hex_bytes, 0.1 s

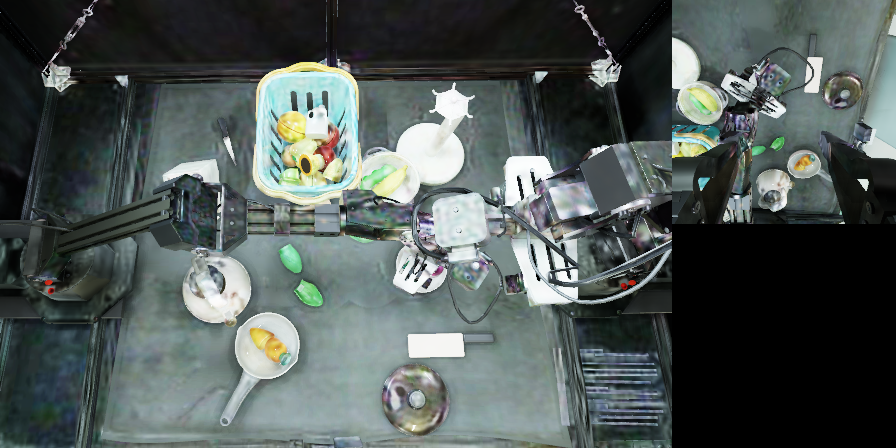R 202 556 144, -9 100 0, 5 0 -100, 61. L 187 876 199, 38 91 -15, 55 -9 83, 44. Camera 910, 1 95 31, 100 -1 0

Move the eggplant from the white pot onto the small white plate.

8008008008008008000007CA80C77280680580145D
